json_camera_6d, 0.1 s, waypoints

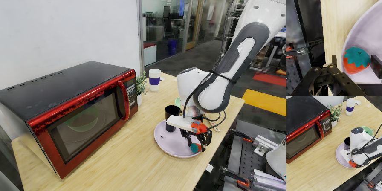R 238 229 618, 20 94 27, -64 -8 77, 61. Camera 554, 0 -85 -53
{"arm": {"position": [0.238, 0.229, 0.618], "rotation": [-0.743, 0.326, -0.584, -0.637, -0.078, 0.767], "gripper": 0.061}}

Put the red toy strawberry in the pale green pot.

{"arm": {"position": [0.234, 0.230, 0.622], "rotation": [-0.750, 0.321, -0.578, -0.630, -0.081, 0.772], "gripper": 0.053}}
